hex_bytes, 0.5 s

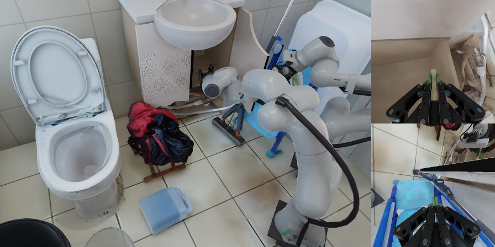R 485 804 1108, -38 87 31, -56 -49 67, 0. L 172 850 1246, 7 35 93, -5 94 -35, 14. Camera 1295, 3 72 70, 100 -4 0

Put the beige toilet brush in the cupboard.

800800800800800800FFF5A58D484971B4CA69EFFF
